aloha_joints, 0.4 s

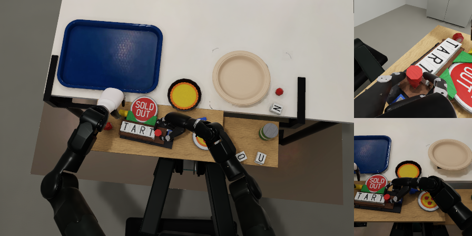R joints -48 2 26 38 -18 0 41, 421 149 49, -55 66 -52, 78 62 -4, 31, tips 0 100 182, 1 144 180, -8 100 123, -30 101 120, -51 110 120. L joints -43 45 -29 10 38 0 -52, 493 299 57, -20 -23 -95, 98 -9 -19, 40, tips 12 105 185, 12 158 185, 14 106 127, 37 110 123, 59 116 121. Camera 226 54 1233, 22 2 -98, 9 -100 0
[-0.752, 0.786, -0.506, 0.182, 0.671, 0.000, -0.913, 0.55, 0.012, 0.105, 0.185, 0.012, 0.158, 0.185, 0.014, 0.106, 0.127, 0.037, 0.110, 0.123, 0.059, 0.116, 0.121, -0.846, 0.037, 0.452, 0.671, -0.314, -0.007, 0.719, 0.43, 0.000, 0.100, 0.182, 0.001, 0.144, 0.180, -0.008, 0.100, 0.123, -0.030, 0.101, 0.120, -0.051, 0.110, 0.120]

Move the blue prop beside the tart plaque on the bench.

[-0.752, 0.786, -0.506, 0.182, 0.671, 0.000, -0.913, 0.64, 0.012, 0.105, 0.185, 0.012, 0.158, 0.185, 0.014, 0.106, 0.127, 0.037, 0.110, 0.123, 0.059, 0.116, 0.121, -0.847, 0.029, 0.452, 0.621, -0.312, 0.035, 0.733, 0.53, 0.000, 0.100, 0.182, 0.001, 0.144, 0.180, -0.008, 0.100, 0.123, -0.030, 0.101, 0.120, -0.051, 0.110, 0.120]
